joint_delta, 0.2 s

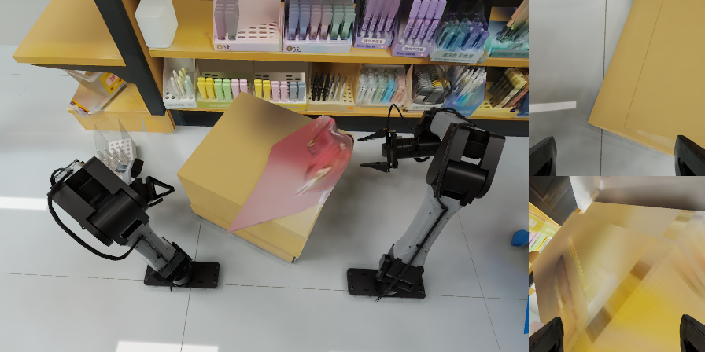R joints -18 119 83 -83 -66 17, 345 -225 135, 10 93 -36, -76 -17 -63, 72. L joints 56 93 52 -77 46 54, 196 345 103, 41 -68 -61, 5 -65 76, 73. Camera -166 40 857, 50 3 -87, 5 -100 0

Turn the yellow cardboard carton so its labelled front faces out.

R533530531537431377501 L507563501410443636499
